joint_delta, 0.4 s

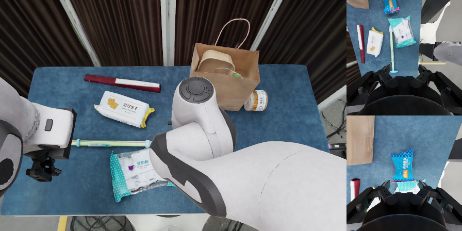R joints 26 1 -1 -145 3 146 58, 413 -51 137, -1 3 -100, -99 -17 1, 85. L joints 0 -41 0 -154 1 112 45, 328 252 316, 0 2 -100, -100 1 0, 85. Camera 190 -12 869, 39 -1 -92, 0 -100 1

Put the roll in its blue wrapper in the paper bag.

R507525503496470529521501
